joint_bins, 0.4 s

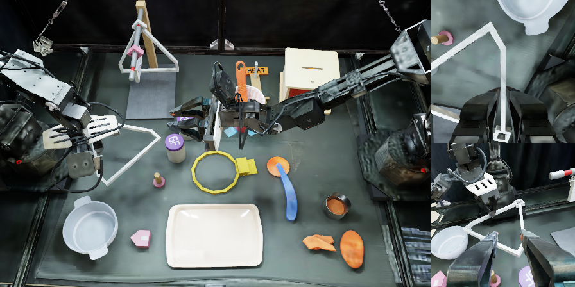R joints 2 12 28 14 -35 -3, 2 98 212, 9 99 -12, 99 -10 -13, 26. L joints -15 -28 48 2 71 55, -33 290 121, 4 3 -100, -32 95 2, 6. Camera -427 -3 812, 52 1 -85, 3 -100 0

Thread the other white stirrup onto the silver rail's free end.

126 128 126 89 135 215 110 89 159 84 147 163 135 0
